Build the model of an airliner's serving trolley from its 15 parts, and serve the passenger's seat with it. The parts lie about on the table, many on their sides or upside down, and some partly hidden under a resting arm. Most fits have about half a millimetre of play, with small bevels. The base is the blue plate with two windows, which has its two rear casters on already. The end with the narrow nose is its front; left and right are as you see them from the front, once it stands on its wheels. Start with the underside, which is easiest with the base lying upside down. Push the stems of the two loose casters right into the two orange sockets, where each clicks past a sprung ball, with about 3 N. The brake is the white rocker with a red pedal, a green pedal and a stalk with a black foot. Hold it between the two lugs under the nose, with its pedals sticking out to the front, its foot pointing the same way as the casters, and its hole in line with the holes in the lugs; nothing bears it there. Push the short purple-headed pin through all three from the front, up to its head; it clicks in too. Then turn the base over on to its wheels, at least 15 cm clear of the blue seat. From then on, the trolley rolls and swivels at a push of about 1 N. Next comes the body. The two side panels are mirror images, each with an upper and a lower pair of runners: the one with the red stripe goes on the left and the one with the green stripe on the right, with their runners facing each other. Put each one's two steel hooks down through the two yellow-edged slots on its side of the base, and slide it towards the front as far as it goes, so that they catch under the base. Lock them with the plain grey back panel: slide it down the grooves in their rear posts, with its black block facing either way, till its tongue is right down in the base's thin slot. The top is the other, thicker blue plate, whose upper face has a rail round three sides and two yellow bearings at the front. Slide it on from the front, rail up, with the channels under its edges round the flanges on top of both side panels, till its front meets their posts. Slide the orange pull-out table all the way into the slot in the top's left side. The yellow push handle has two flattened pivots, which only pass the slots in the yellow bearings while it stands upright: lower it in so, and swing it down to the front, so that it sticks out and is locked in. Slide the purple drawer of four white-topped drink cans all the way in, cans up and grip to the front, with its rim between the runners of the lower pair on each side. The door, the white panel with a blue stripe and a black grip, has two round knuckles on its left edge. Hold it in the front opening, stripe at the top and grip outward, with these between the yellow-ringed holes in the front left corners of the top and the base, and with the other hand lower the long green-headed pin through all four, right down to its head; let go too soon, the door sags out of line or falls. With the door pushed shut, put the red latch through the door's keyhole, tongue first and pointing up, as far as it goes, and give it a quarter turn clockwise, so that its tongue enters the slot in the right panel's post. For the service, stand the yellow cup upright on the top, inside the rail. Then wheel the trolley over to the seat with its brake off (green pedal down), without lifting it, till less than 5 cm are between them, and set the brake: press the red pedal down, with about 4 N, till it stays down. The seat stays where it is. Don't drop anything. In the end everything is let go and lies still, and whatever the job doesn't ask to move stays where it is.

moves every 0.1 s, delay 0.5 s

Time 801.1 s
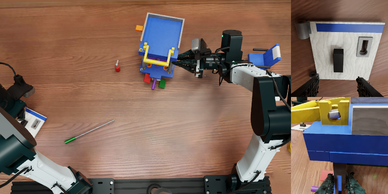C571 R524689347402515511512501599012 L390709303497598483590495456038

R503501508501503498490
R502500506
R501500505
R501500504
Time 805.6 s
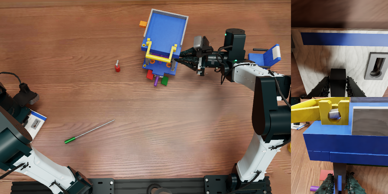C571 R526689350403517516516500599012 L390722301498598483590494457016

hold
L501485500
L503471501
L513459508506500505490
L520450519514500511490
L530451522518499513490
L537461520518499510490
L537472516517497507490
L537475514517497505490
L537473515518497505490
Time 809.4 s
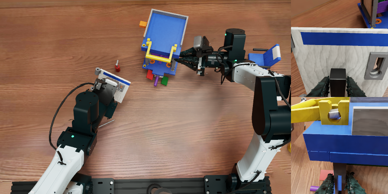C571 R526689350403517516516500599012 L471691325523549584591520463016

L544503504504508485490
L540505506504502489490
L534503510504496493490
L521496513504493495490
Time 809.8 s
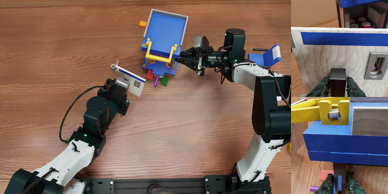C571 R526689350403517516516500599012 L485690328540530586589509455016

L515489519506491495490
L513486521508491495490
L513488519507492496490
L509489518506494496490
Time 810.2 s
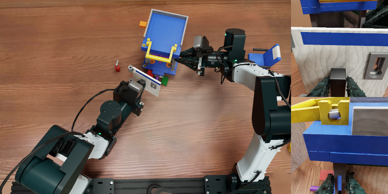C571 R526689350403517516516500599012 L499694329552520583585500447016

L506487518506495496490
L506486517506496496490
L504486514505497497490
L504486514505498497490
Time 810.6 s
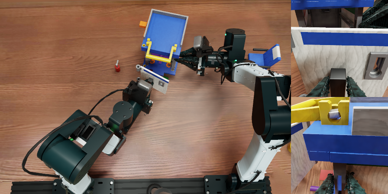C571 R526689350403517516516500599012 L505696332549517586587501451016

L505486514505498497490
L506486515505498497490
L505486515506498497490
L504485513506498497490
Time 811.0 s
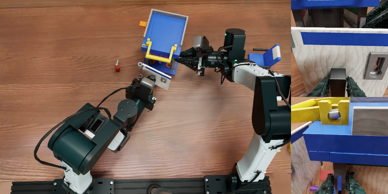C571 R526689350403517516516500599012 L506696335546515587588501453016

L503487511505498498490
L502486509504499498490
L502485509504499498490
L502485509504499498490
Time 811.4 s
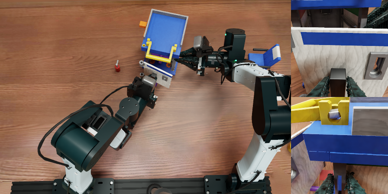C571 R526689350403517516516500599012 L508697337546514588588501453016

L503485508504499498490
L502488506503499498490
L501492503
L500494502
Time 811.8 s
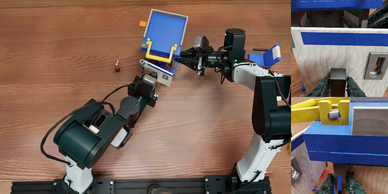C571 R526689350403517516516500599012 L508697338546513588589502454016

L500495501
L500496501
L500496501
L499496501
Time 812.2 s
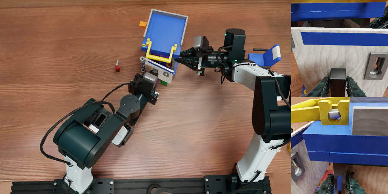C571 R526689350403517516516500599012 L508694339546510588589502454016

L499496500
L499497500
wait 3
L500501504501499500490
L500501508501498500490
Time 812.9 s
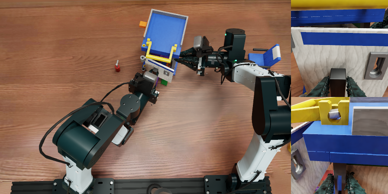C571 R526689350403517516516500599012 L509693340546509588589501454016

L500502509
L500507509
L500513508499499502490
L501515506498499503490
L501516503498500503490
L501515502498500503490
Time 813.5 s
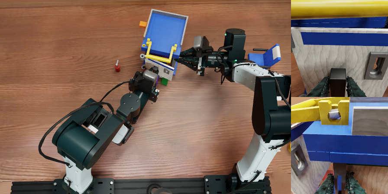C571 R526689350403517516516500599012 L509691341545507589589501455016

L501517502498500503490
L500517501498500502490
L500515501
L500513501
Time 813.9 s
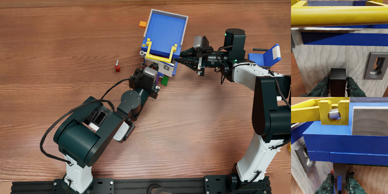C571 R526689350403517516516500599012 L509691344544506590590501456016

L500512500
L500512500
L500512500
L500510500
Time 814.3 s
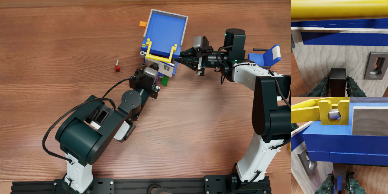C571 R526689350403517516516500599012 L509692344543506590590502456016

L500505500
hold
hold
hold
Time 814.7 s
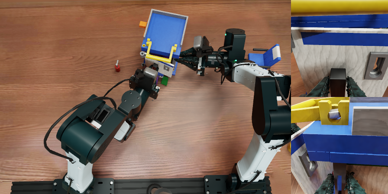C571 R526689350403517516516500599012 L509693344543507590590502456016

L501501501498500501490
L501501501
L501500502497500500490
L500500501496500500490
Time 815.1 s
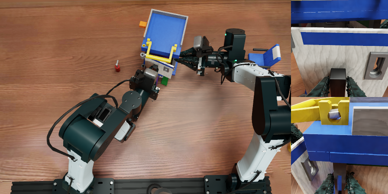C571 R526689350403517516516500599012 L509695344543508590590502456016

L500499501495500500490
L500499501495500500490
L499499501495500499490
L499499501495500499490
L499499501495501499490
L499499501495500498490
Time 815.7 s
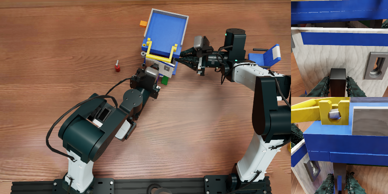C571 R527689351403517516517500599012 L509695345543510590590503457016

L499499502496500498490
L499499503496500498490
L499499504497500498490
L500499502497500498490
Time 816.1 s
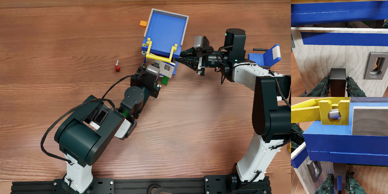C571 R527689351403517516517500599012 L509695346543514589590503457016

L501499501498501498490
L501498502498501498490
L501499501
L502499500
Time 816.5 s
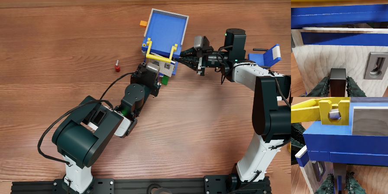C571 R527689351403517516517500599012 L509695347542515589590503457016

L503499499
L503499498
L503499498
L502499498
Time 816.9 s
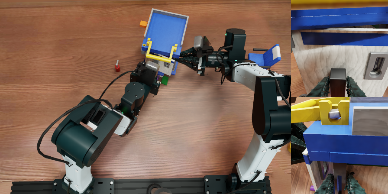C571 R527689350403517516517500599012 L509695348541516590591502458016

L502499498
L502499498
L502499498
L502500498
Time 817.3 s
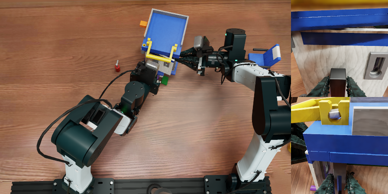C571 R527689350403517516517500599012 L509695348541516590591502458016

L502500498
L502500498
L501500498
hold
